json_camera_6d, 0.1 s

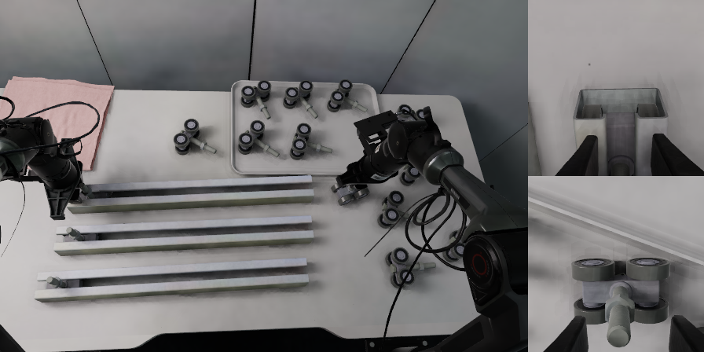R 210 3 848, -13 29 95, 92 -33 22, 45. L -391 33 820, -8 43 90, -8 -90 42, 30. Camera 843, 9 -42 -90
{"right": {"position": [0.210, 0.003, 0.848], "rotation": [-0.374, -0.900, 0.222, 0.918, -0.327, 0.224], "gripper": 0.045}, "left": {"position": [-0.391, 0.033, 0.820], "rotation": [-0.993, 0.040, -0.112, -0.084, -0.903, 0.421], "gripper": 0.030}}

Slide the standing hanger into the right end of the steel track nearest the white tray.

{"right": {"position": [0.204, 0.015, 0.874], "rotation": [-0.373, -0.898, 0.233, 0.918, -0.320, 0.235], "gripper": 0.046}, "left": {"position": [-0.391, 0.035, 0.821], "rotation": [-0.993, 0.040, -0.112, -0.084, -0.903, 0.421], "gripper": 0.030}}
